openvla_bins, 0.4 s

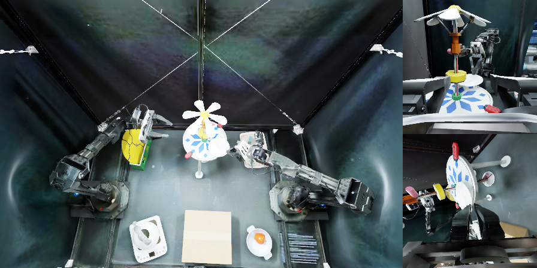R 127 83 1052, -68 -10 73, 53 62 58, 5. L -145 -19 1002, 98 14 -14, -19 88 -44, 54. Camera 1250, 1 -43 -90

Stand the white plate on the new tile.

125 128 133 127 129 127 0 128 128 128 128 128 128 210
